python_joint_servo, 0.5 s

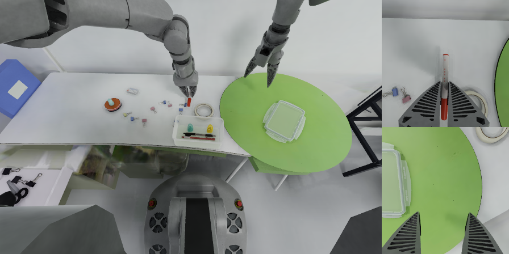R joints 54 -28 -138 -50 12 37 57, 635 -291 110, 9 -6 -99, 60 80 0, 106. L joints -43 23 116 -77 -155 31 46, 595 32 53, 23 -11 -97, -9 -99 9, 15. Base. Head 0 57. Camera 45 25 607, 54 0 -84, 0 -100 0
right.servo_j([0.934, -0.489, -2.402, -0.874, 0.206, 0.649, 1.003])
right.gripper.move(0.106)
left.servo_j([-0.755, 0.407, 2.023, -1.341, -2.702, 0.542, 0.808])
left.gripper.move(0.015)
base.move(0.000, 0.000, 0.000)
head.move(0.000, 1.003)

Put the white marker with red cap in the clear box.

right.gripper.move(0.108)
left.servo_j([-0.776, 0.417, 2.018, -1.356, -2.722, 0.553, 0.825])
left.gripper.move(0.008)
base.move(0.000, 0.000, 0.001)
